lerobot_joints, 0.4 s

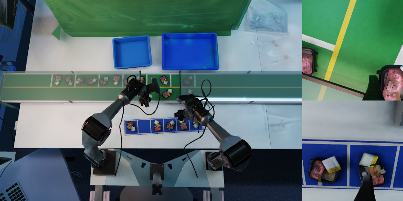R joints 34 86 -53 0 61 27, 213 -157 92, -2 -1 -100, 12 -99 1, 54. L joints -35 107 -80 -5 59 38, 316 62 92, 6 -14 -99, -94 -33 -1, 42. Camera 13 2 1231, 24 3 -97, 2 -100 -2
{"right_j1.pos": 33.5, "right_j2.pos": 86.0, "right_j3.pos": -52.9, "right_j4.pos": 0.3, "right_j5.pos": 60.9, "right_j6.pos": 27.1, "right_grip.pos": 54, "left_j1.pos": -34.9, "left_j2.pos": 107.4, "left_j3.pos": -79.8, "left_j4.pos": -5.1, "left_j5.pos": 58.9, "left_j6.pos": 38.4, "left_grip.pos": 42}

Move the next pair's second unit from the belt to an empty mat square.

{"right_j1.pos": 33.5, "right_j2.pos": 86.0, "right_j3.pos": -52.9, "right_j4.pos": 0.3, "right_j5.pos": 60.9, "right_j6.pos": 27.1, "right_grip.pos": 54, "left_j1.pos": -40.0, "left_j2.pos": 98.7, "left_j3.pos": -67.6, "left_j4.pos": -4.4, "left_j5.pos": 55.0, "left_j6.pos": 33.3, "left_grip.pos": 8}
